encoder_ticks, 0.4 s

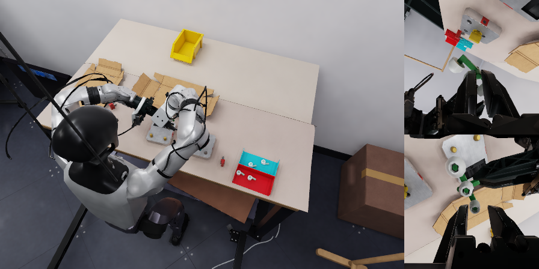R joints -126 -54 120 13 17 -38 39, 322 -45 170, 26 34 -90, 22 89 40, 27. L joints -86 57 -81 5 83 -26 33, 300 -18 135, 7 -87 -49, 86 30 -41, 8. Camera -145 -360 937, 46 19 -86, 38 -92 0
610,1428,3415,2201,2241,1614,2496,27,1073,2695,1131,2100,2987,1756,2427,8

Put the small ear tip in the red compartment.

635,1450,3416,2213,2222,1629,2469,26,1073,2694,1131,2100,2987,1756,2427,0
